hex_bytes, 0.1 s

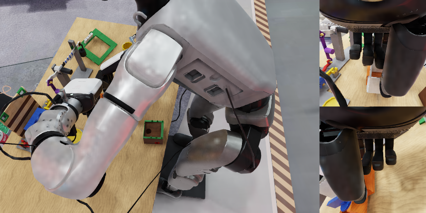R -152 670 406, 3 60 -80, -100 0 -4, 85, tips 9 62 196, -10 204 194, -14 79 131, -32 79 122, -51 87 115. L -166 619 335, 49 87 -10, -16 -2 -99, 63, tips -51 -72 187, -71 -191 183, -50 -79 119, -66 -78 108, -83 -83 96. Camera 879, 0 87 49, 100 0 0

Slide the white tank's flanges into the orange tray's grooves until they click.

800800800800800800A5B8008008008008008008008008008008008008008008007FE7E77FC800800800D9D800800800800800800800800800800800800800800800
